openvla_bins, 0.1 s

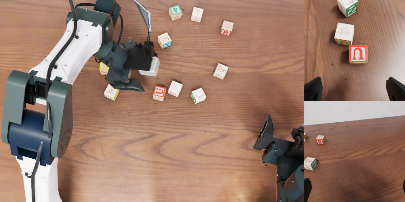R 308 54 762, 20 -81 56, 98 22 -4, 95. L -22 -60 869, 60 41 69, -24 91 -33, 65. Camera 894, 2 -32 -95

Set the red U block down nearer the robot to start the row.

128 128 128 128 128 128 255 129 130 131 128 128 127 171
